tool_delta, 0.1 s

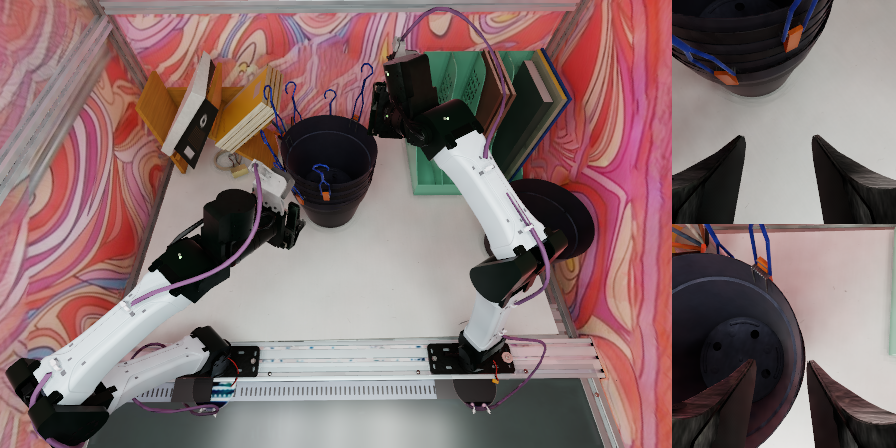R 93 505 555, -17 51 84, 98 17 10, 35. L -97 586 361, 51 39 77, 84 -3 -54, 48. Camera 849, -1 86 50, 100 1 0

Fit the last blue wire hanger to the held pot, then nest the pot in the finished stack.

done
